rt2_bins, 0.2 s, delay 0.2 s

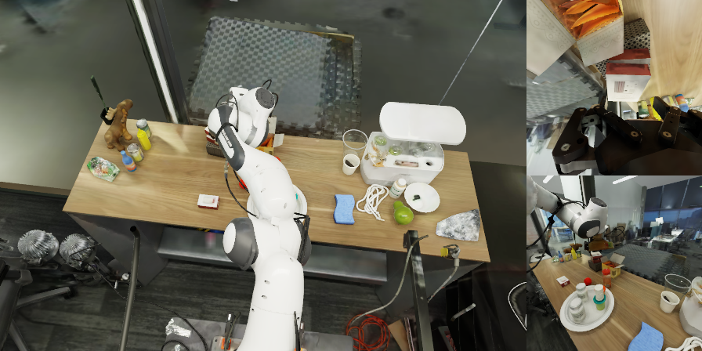R 843 283 134, 26 55 -80, -90 44 2, 80. Camera 5 -3 1198, 52 7 -85, 14 -99 0

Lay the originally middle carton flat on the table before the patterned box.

0 128 128 120 127 128 129 10
